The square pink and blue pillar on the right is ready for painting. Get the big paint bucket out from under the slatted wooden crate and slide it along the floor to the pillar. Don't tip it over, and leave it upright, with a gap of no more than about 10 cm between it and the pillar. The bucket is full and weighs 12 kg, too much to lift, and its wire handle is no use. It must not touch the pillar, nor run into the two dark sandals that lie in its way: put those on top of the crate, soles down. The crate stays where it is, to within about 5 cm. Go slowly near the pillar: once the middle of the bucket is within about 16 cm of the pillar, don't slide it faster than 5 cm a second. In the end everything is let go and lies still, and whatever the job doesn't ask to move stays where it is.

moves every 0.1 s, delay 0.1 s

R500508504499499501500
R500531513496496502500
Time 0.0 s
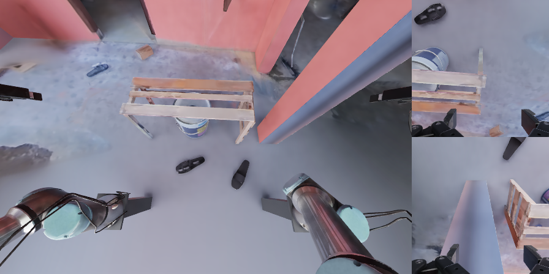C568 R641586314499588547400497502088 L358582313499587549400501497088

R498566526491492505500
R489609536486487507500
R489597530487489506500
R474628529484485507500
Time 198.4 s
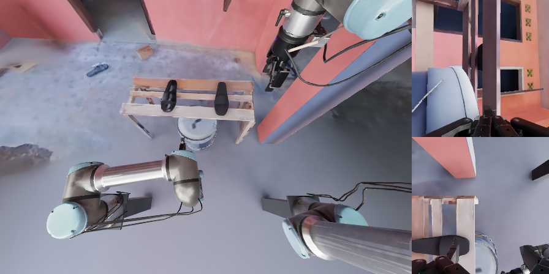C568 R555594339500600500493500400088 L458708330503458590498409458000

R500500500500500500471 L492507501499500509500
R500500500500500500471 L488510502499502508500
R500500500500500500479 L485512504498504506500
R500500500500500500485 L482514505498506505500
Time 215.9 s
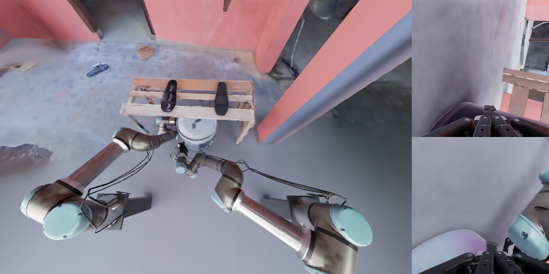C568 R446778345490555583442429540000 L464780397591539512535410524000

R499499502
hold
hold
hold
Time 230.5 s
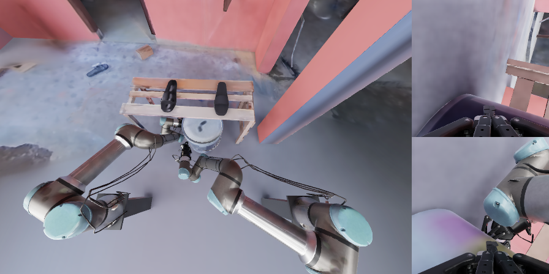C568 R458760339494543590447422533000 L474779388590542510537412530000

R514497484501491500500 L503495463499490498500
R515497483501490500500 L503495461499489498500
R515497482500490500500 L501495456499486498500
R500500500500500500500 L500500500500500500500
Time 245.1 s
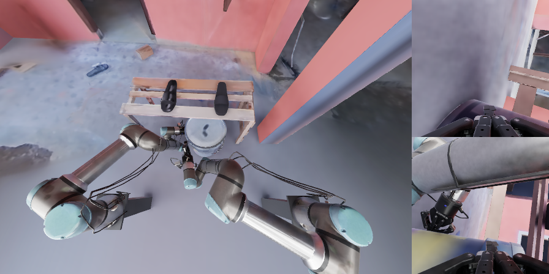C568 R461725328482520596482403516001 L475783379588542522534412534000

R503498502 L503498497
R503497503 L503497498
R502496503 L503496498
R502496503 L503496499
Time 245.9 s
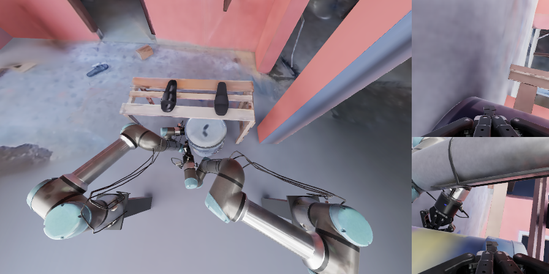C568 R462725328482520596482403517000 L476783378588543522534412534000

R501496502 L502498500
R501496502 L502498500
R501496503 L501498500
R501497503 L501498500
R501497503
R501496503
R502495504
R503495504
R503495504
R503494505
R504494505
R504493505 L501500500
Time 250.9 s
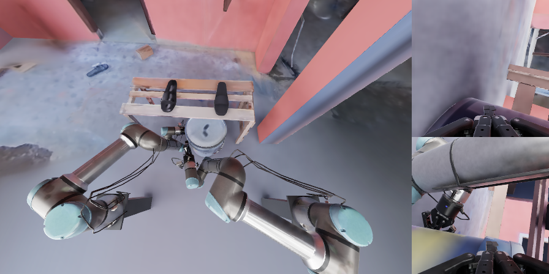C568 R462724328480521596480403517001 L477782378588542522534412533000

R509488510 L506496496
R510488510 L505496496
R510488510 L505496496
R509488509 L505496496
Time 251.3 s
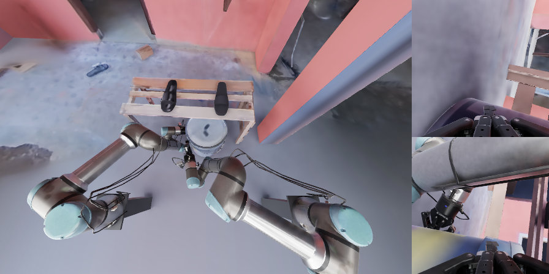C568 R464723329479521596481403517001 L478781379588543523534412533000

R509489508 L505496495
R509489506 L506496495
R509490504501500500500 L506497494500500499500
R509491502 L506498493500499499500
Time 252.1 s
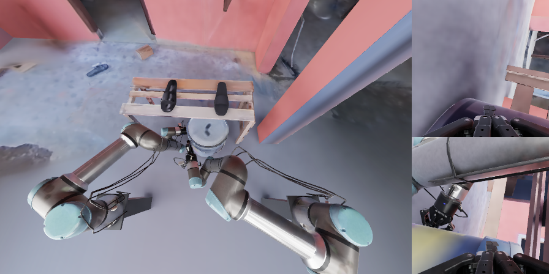C568 R466721328477521595481403517001 L478781378587542525533412533000

R509493495501496501500 L501498486500496500500
R509493495501496501500 L501498486500496499500
R508493497501497501500 L501498488500497499500
R509492498501497501500 L502498489500497499500
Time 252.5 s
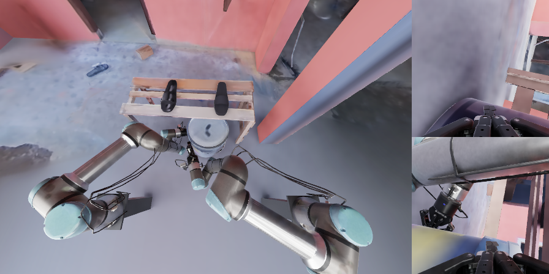C568 R467721326474521594480403516001 L477781376586543529532412535000

R511492497501497501500 L504498489
R513490497501497501500 L505498490500498499500
R513490497501497501500 L505498490
R513489500 L505498491
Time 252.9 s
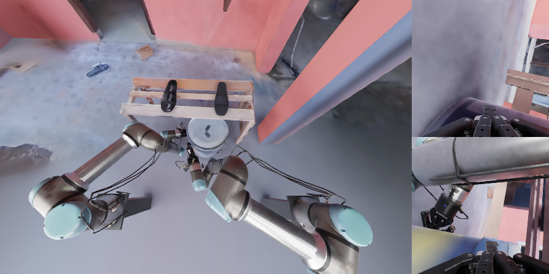C568 R468721323470521593480403516001 L477781374585542531531412535000

R510491502501498501500 L504498491500498500500
R508492502 L503499491
R507493502 L503499492500498500500
R506493502501499501500 L502499492
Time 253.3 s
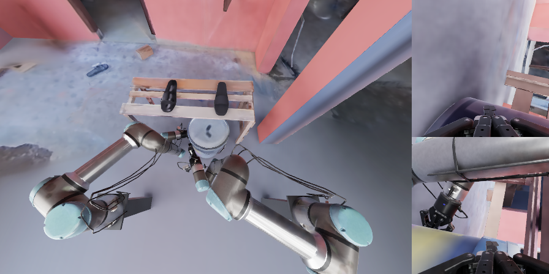C568 R469721322468521592479403515001 L477781373584542533530412536000

R506493502 L502498492
R507493502 L503499493500499499500
R507492503501500501500 L504499493
R507492503 L505499494
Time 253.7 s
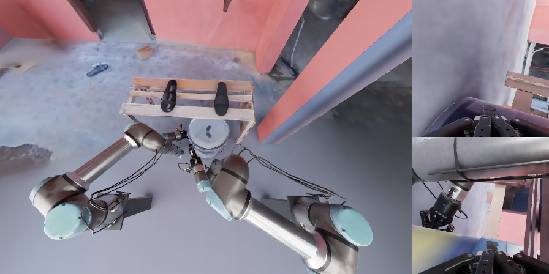C568 R470721321467521592479403515001 L476781372584543535530412537000

R508492503501499501500 L505499494500499499500
R507492504 L505499495
R506493504 L505500494
R505494504 L504500494
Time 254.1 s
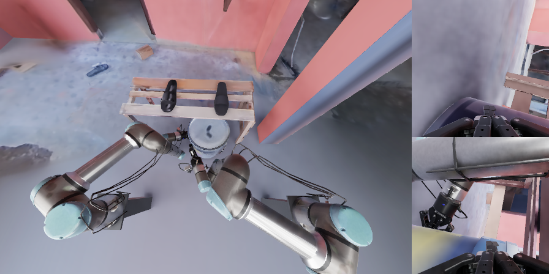C568 R471720321465521591479403514001 L477780371583542536529412537000

R505494504 L503500493
R504495505501500500500 L503500493499500500500
R504495505 L502499493
R505494504 L503499493
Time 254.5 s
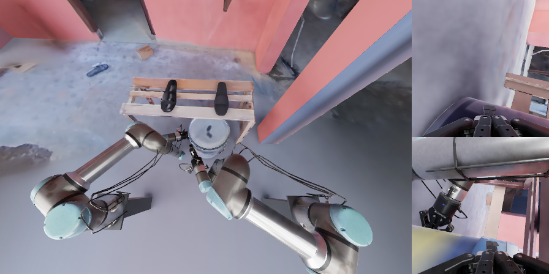C568 R471720320464521591479403514001 L477781371583542537529412537000

R505494505 L503499493
R505494505 L505500494
R504494505 L505500495
R504494505 L506500496
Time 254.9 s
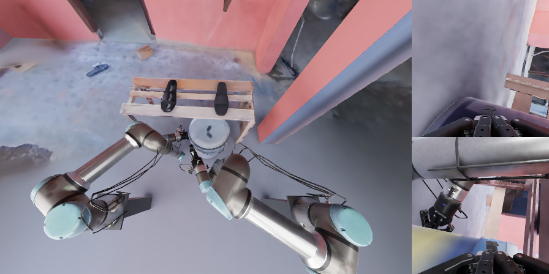C568 R471720320464521591478403514001 L476781370582543537528412538000

R504494505 L506500496
R504494505 L506500496
R504494505 L505500496
R504494505 L505500496
R504494505 L504500495
R503494506 L504500495
R500500500500500500500 L500500500500500500500
hold
R499500499 L499500501
hold
R500499499 L498499502
R500498500 L498499502
R500498501 L498500501
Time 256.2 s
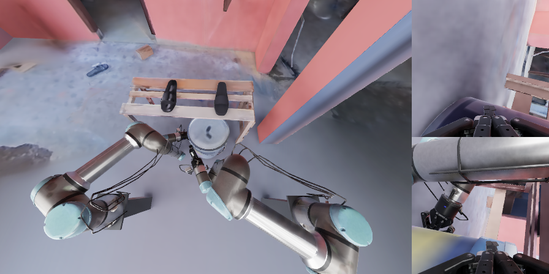C568 R470721319463522590478404514001 L476781371582543537528412538000

R500498501 L499500501
R499498501
R498498500
R498498500
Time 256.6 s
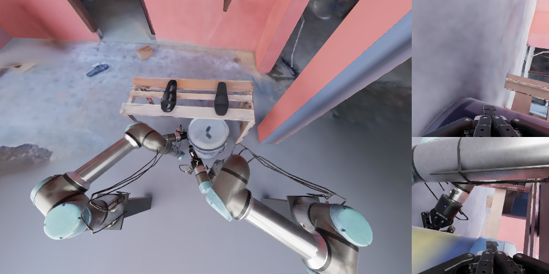C568 R470721319463522590478404514001 L476781371582543537528412538000

R498499500
hold
hold
hold
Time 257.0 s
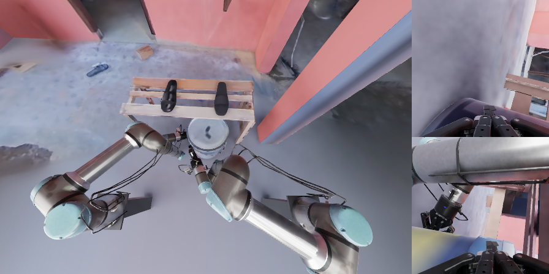C568 R469720318463521591478403514001 L476780371583542537528412538000

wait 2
R497504500500502500500 L497500504
R493509500499504499500 L495500508500502500500
R489513499499506499500 L493500512
R489514499499505499500 L493500513
R490516501499506499500 L497500512500504500500
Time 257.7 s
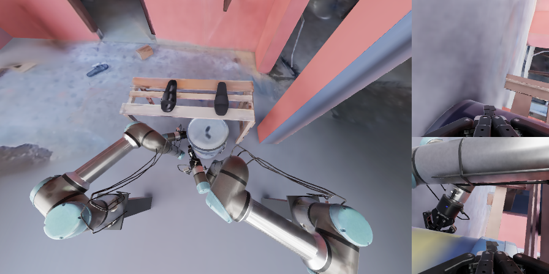C568 R468722319467522592478404515001 L475781373583543536529412537000

R492518504499507499500 L502501511500506500500
R494520506499508498500 L506502510501508500500
R495521508499509498500 L509502509501510499500
R495522509499509498500 L510502509501510499500
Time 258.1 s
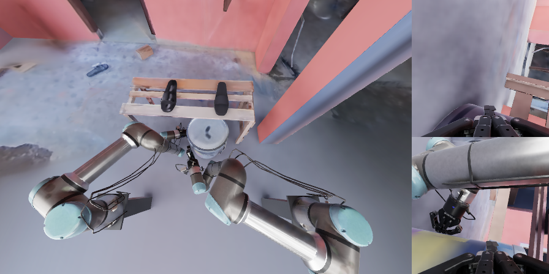C568 R466726320472523593478404517001 L475781375584543533530412536000

R496519508499507498500 L509502508501509499500
R496519508499507499500 L509502507500509499500
R496520508498507499500 L509502507500509500500
R496521508498508499500 L510502507500509500500
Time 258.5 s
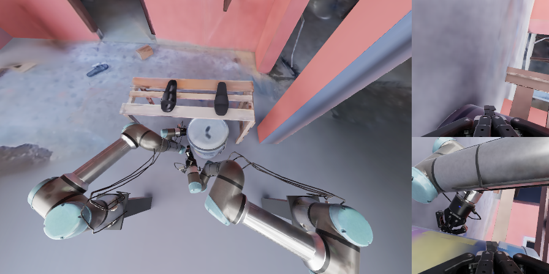C568 R465731322479524595478404519001 L477782377587542526533411533000

R496522508498509498500 L511501507501509500500
R496522509498509498500 L511501507501509499500
R496522509499509498500 L511501506501509499500
R497518507499507499500 L509501505500507499500
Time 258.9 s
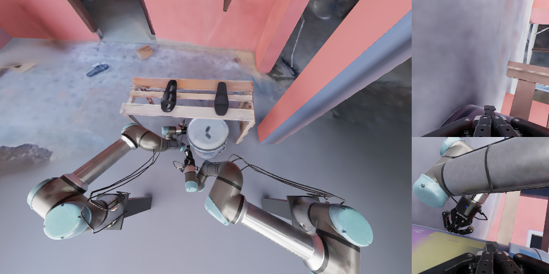C568 R464736324486526596478405522001 L480782379589541519535411530000

R497518507499507499500 L509501505500507499500
R497519507499507499500 L509502505500507500500
R497520508498508498500 L510502505500508500500
R496522509498508498500 L511502505501509500500
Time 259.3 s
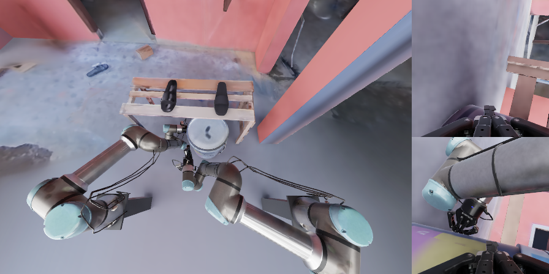C568 R463741326493527596479405525001 L482783380590541513536411528000

R496522509498509498500 L511502505501509499500
R496523509498509498500 L511502505501509499500
R497519507499507499500 L509501504500507499500
R498519507499507499500 L508501501500506500500
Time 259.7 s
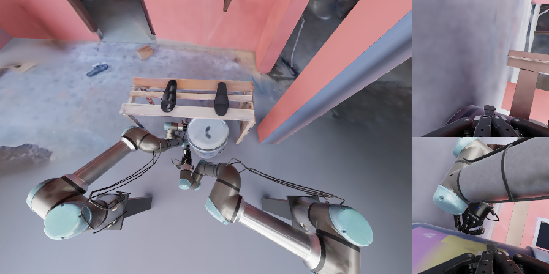C568 R463746328500528596479406528001 L485783381591540507538411525000

R499518508499507499500 L508501499500505500500
R499519508498507499500 L507501497500504500500
R500519508498507499500 L507501497500504500500
R500518508498507499500 L507500496500504500500
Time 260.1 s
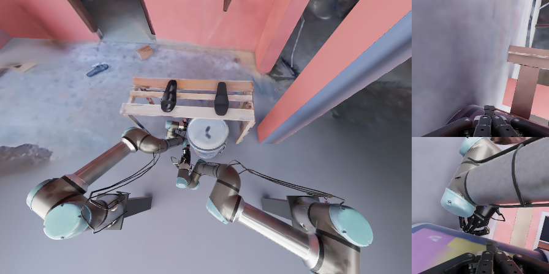C568 R462750330506529595480407530001 L486783381591540503539411523000

R500517508498506499500 L507500496500503500500
R500515508499506499500 L506500497500503500500
R500514507499505499500 L506500497
R501512506499505499500 L505500497500502499500
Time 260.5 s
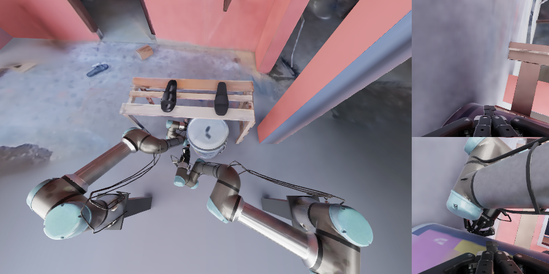C568 R462754332511530595481407532001 L488784380591540501539411522000

R502511505499504499500 L504500498
R503509505499504499500 L503500498
R503508505499503499500 L502500499
R503508505499503500500
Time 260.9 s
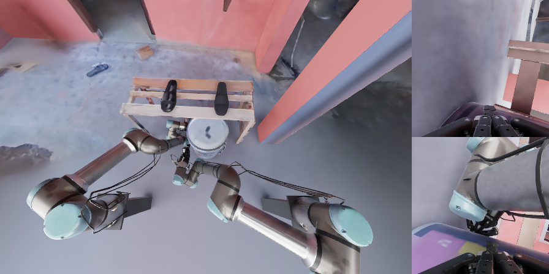C568 R462757333515531594482408534001 L488784380592540500539410521000

R503507504
R503507504499502500500
R503506503
R503505503499502499500
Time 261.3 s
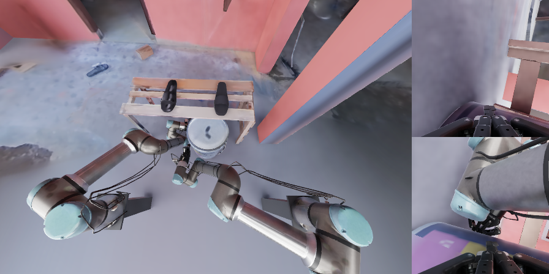C568 R463758334517532593482408534001 L489784380592540499539410521000

R502505503
R502505503
R502504503
R503503502 L500500499
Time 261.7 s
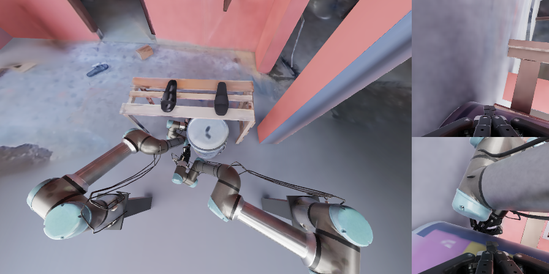C568 R464760334519532593482408535001 L489784380592540499539410521000

R503502502 L500499498
R504501502 L501499498
R504500502 L501498498
R504500502 L502496499
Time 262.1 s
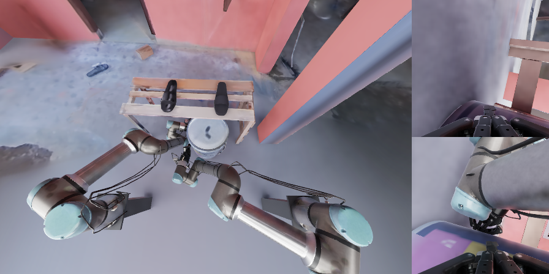C568 R464760335519532593482408535001 L489784379592540499539410522000

R503499501 L502497499
R503498502 L502496499
R504497502 L502496499
R504497502 L502496499
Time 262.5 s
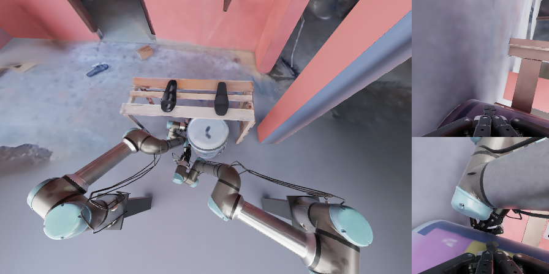C568 R465760335519532593482408535001 L489784378592540499539410522000

R503498502 L501496500
R503498502 L501497500
R502498502 L501497501
R502499502 L501497501
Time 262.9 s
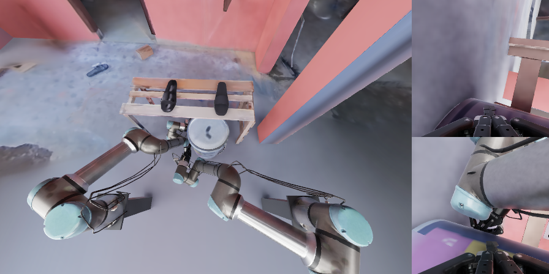C568 R465760335519532593482408536001 L489784378592540499539410522000

R502499502 L501498501
R502499502 L501498501
R502499502
R502499502
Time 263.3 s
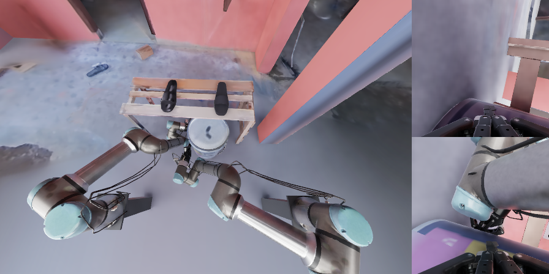C568 R465760335519532593482408536001 L489783378592540499539410521000

R502499502
R502499502
R502499502
R503498502 L500500499
R503497502 L500500497
R504497502 L501500495
R504496503 L502500494
R505496503 L503500492
R505495504 L504500491
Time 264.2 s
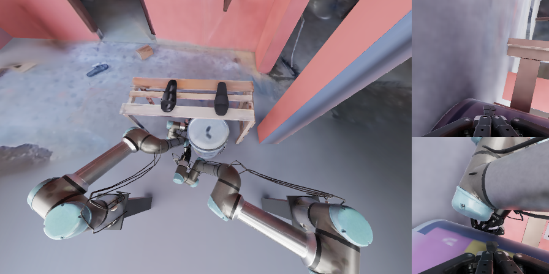C568 R465760335518533593482408536000 L489783378592540500539410521000

R506495504 L504500489
R506494504 L505500488
R506494504 L506500486
R506493503 L506500485
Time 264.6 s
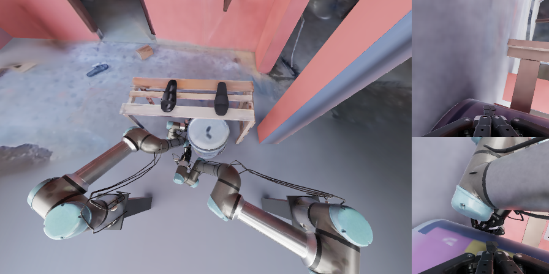C568 R466760334518533593481409536000 L489783378592540502539410521000

R504493500 L507500485
R504493499 L507500484
R505493497501500500500 L506500483500501500500
R505493495501499500500 L504501481500499500500
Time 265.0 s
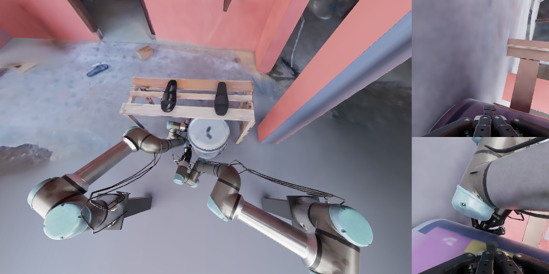C568 R466759333518533593481409536000 L490782377592540502539410521000

R506493493502497501500 L504500480499498500500
R507493492501496501500 L504501480499498499500
R509493488501494501500 L505501478499497499500
R510494486501494500500 L504501475499496499500
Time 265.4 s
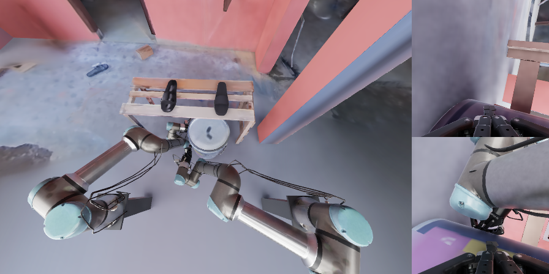C568 R467759332516533593481408535000 L489782376591541505539410522000

R511495486501493500500 L505501474499496499500
R514494482501491500500 L505501472499495499500
R514495482500491500500 L505501470499494499500
R515495482500490500500 L505500469498495499500
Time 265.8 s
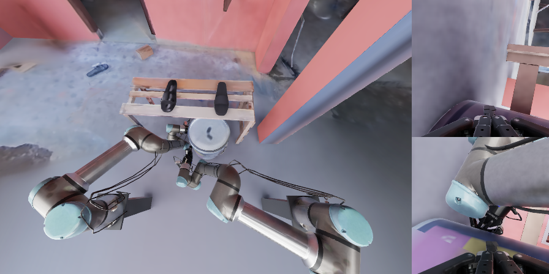C568 R467758330513532594480408534000 L489782375591541509538410523000

R518495479500488500500 L506501467498494499500
R518496480501489499500 L505501465498493499500
R518495480501489499500 L506501465498494498500
R522495477501487499500 L508501464499494499500
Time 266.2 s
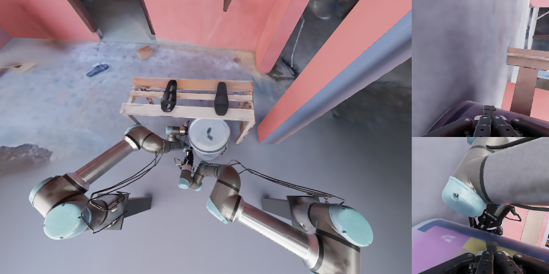C568 R468758327508533594479408533000 L489782374590541513537410525000

R522495477501488499500 L507501461499492499500
R500500500500500500500 L500500500500500500500
R500500500500500500500 L500500500
R491501506500503500500
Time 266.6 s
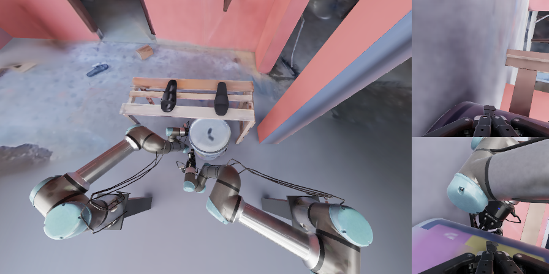C568 R471758323500533595476408532000 L489782373590541516536410526000

R489501508500504500500 L498501499
R488501509500505500500
R488501509500505500500
R492500506500503500500
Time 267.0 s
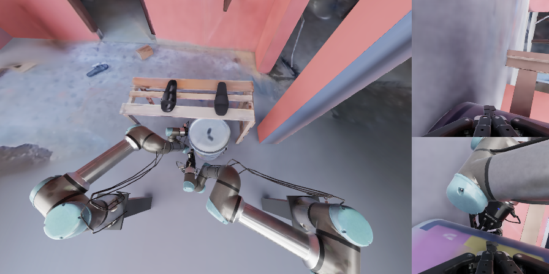C568 R470758324502532595477408532000 L489782373590541516536410526000

R496500503
R498500501
hold
hold
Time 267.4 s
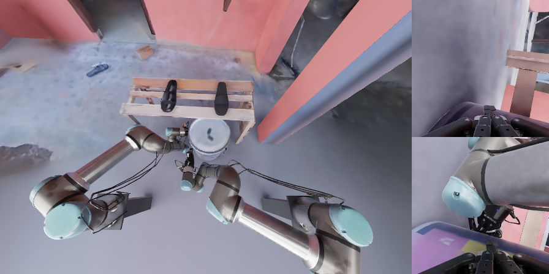C568 R468758325504532595477408532000 L489782373590541516536410526000

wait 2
R498495499 L498500504499501500500
R497489499501500501500 L497500508499502500500
R495483499 L495501512498503500500
R494482500 L495501511498503500500
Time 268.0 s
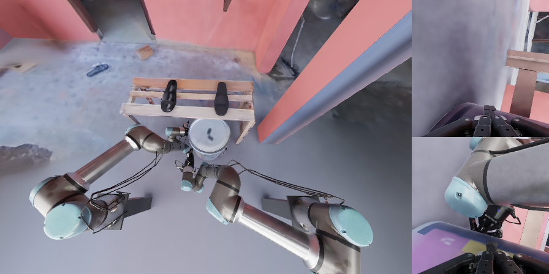C568 R468757324503532595477408532000 L488782375590541515536410526000

R495479500502501502500 L495504507498504500500
R496478501503501502500 L496505503497506500500
R497475501503501502500 L498506500496507500500
R497473501503501502500 L498506499496507500500
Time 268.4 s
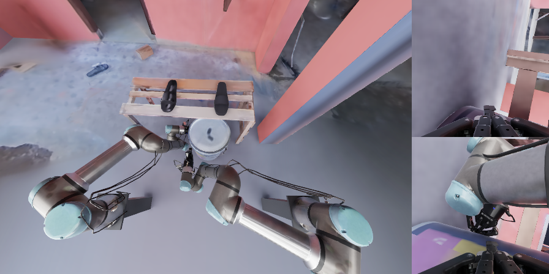C568 R467753324504531595478408531000 L487782376590541512537411526000

R497472501503501502500 L499506498496508501500
R497474501503501502500 L499506498496507501500
R497474502503501502500 L499506497497506501500
R498474502503501502500 L500505495497505500500
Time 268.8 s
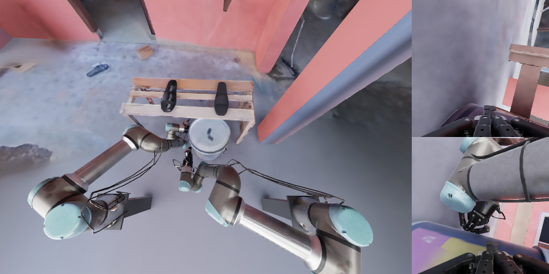C568 R466748324504529596480407529000 L487783376591542505539412526000

R498473502503501502500 L501505494497504500500
R498472501503501502500 L501504493498503500500
R498472501503501502500 L502504492498503500500
R498473501503501502500 L502504492498502500500
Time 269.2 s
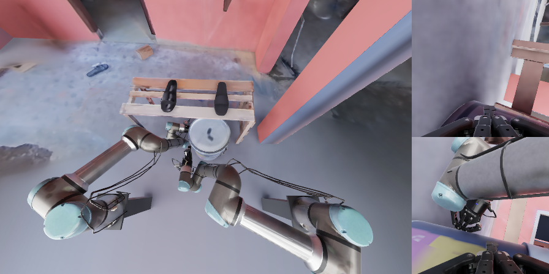C568 R466742325504527596481406527000 L488783375591542501540412527000

R497474501503501502500 L501504494
R496475501502501502500 L501503495
R495476501502500502500 L500503496
R495477500 L500503497
